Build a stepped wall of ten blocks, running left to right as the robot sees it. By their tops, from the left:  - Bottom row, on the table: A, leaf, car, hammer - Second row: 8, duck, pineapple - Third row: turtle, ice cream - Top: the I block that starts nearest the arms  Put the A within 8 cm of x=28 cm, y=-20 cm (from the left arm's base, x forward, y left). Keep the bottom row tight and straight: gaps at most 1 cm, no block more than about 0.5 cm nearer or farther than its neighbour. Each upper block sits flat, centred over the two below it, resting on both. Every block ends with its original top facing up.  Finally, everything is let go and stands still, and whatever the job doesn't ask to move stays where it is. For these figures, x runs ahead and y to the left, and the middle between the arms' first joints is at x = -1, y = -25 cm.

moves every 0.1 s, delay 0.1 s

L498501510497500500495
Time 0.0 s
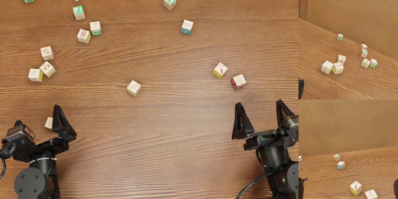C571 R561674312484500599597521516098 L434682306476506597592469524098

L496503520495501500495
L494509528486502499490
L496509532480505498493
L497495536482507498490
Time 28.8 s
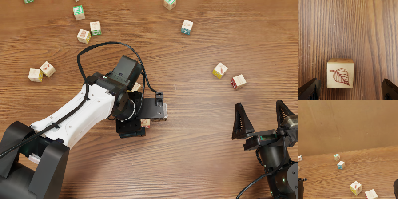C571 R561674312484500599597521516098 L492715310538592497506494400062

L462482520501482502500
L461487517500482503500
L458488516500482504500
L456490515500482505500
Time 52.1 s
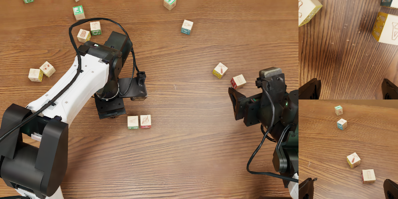C571 R557687327471552581595504531077 L470712321500600495524495403062

R495502514491490489500 L471485523504490499500
R496499514494491491500 L475486520503492499500
R495500515493490490492 L473489521503491499500
R494503515490489488492 L469492522502490500500
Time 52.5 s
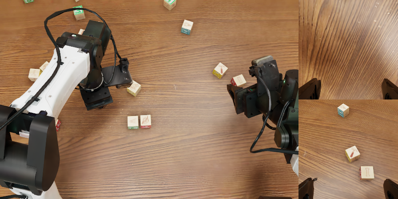C571 R557690331471565571593501537074 L462709326501600498534498406062

R495501514493491490500 L474492519501492500500
R496502515494491489495 L471492520502491500500
R496505516490490488495 L469491522502490500500
R496503515493491490500 L474492519502491500500
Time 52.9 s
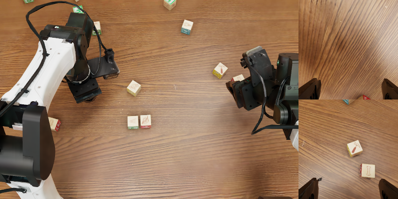C571 R556693334472577558589499545065 L453709331501600498543498410062

R497504516493491489500 L471492520502490500500
R496506515490490488500 L468491521501489500500
R496505515492491490500 L473492519502491500500
R497507516492491490500 L470493520502490500500
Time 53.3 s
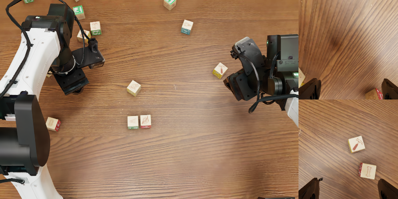C571 R555697337475586544585497553064 L444708336501600498552497415062

R497508516489490488500 L468492520502488500500
R496505515492492491500 L474492518502490500500
R497508515492491490500 L470494518502489500500
R497509514489490488500 L468494520502488500500
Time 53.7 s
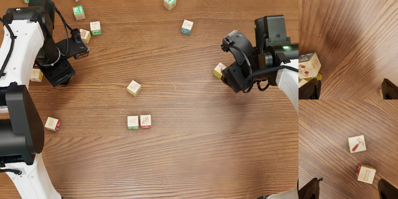C571 R554700341481593530580497560064 L435708341501600498560498420062

R497507514492491490500 L474495517502490500500
R497511515491490490500 L475498515501490500500
R498510514489490489500 L478499515501491500500
R497509514492491491500 L482499514502492500500
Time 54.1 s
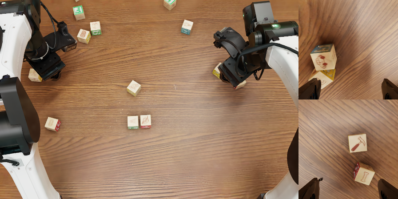C571 R554703344489598515575498567064 L427708345501600498567498426062

R497512512493492492500 L484500510502493500500
R498511510493492492500 L487499509502494500500
R497512511493493492500 L488499510502495500500
R497512509493493493500 L488499509501495500500
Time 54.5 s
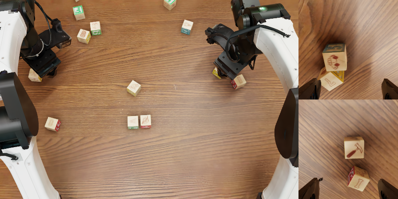C571 R553707347496600505570499572064 L424710348501600498570498429062

R498510507496495495500 L490499508501496500500
R498509507498496497500 L491499506502496500500
R498509505499497498500 L492499505502497500500
R497510505498497498500 L493500504501497500500
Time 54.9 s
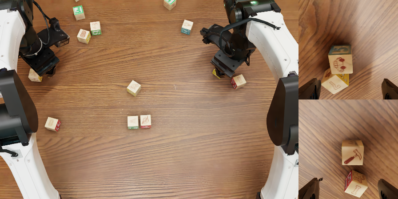C571 R553710349499600500568500574064 L422712349501600498571498430062

R497510504498497498500 L493501504501497500500
R496507504499497499500 L493501504501497500500
R496504502500497499500 L493499505502497500500
R496502502 L493497505502497500500
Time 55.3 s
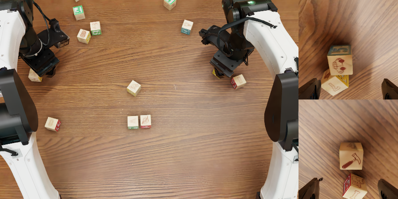C571 R553712350500600498567501574064 L422713349501600497571497430062

R497502501 L494497505502497501500
R497502501 L494497505502497500500
R497502501 L494497505502497500500
R497502501 L494497505502497500500
R497502501 L494497505502497500500
R497502501 L494497505502497500500
R498502501 L495497505502498500500
R499502502 L497497503
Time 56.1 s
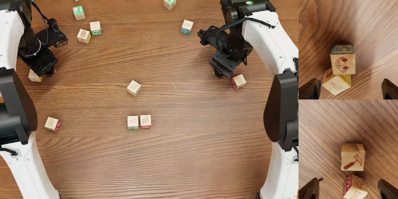C571 R552712350501600498566501575064 L421713349501600497572497431062

R500501502 L499498502
R500500502 L500498502
R500499502 L500498502
R500499502 L500498502
R500499502 L500499501
R500499502
hold
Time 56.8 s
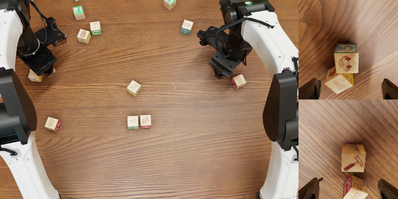C571 R552713350501600498565501576064 L421712350501600498573498431062

hold
hold
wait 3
R499508501499501500500 L501507503500498500500
R498516502499502500500 L501514506500496500500
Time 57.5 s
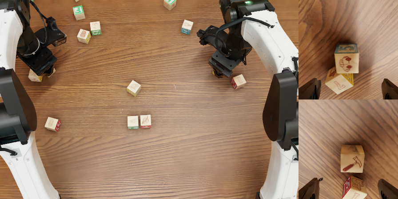C571 R552713350501600498565500576064 L421712350501600499573498432062

R498515501 L501514504500496500500
R498515500 L502517502499497500500
R498514498 L502515500
R499517497 L503518497497499500500
